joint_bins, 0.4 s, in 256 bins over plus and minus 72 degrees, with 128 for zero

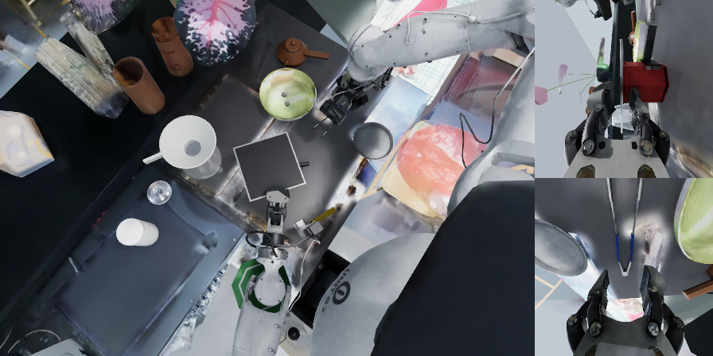R joints -117 25 84 -99 -44 -42 21, 312 -485 60, 0 0 -100, 98 -18 0, 56. L joints 63 -66 -12 -92 157 18 -11, 315 -128 98, 50 -87 0, 0 0 -100, 25. Camera 246 16 885, 14 -20 -97, -81 -58 0

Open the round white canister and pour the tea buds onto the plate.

128 128 128 128 128 128 128 120 129 130 128 126 128 129 128 59
